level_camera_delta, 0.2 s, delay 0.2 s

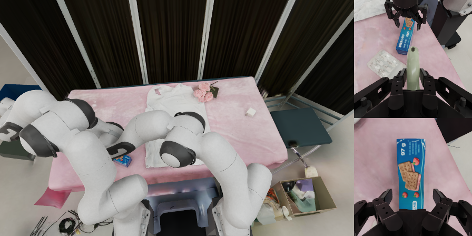R -382 1085 483, 2 100 -1, -40 0 -92, 80. L -606 975 512, 54 84 -12, -23 0 -97, 28. Camera 1142, -1 83 56, 100 1 0

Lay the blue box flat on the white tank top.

R502527502501500502501 L500500500500500500472
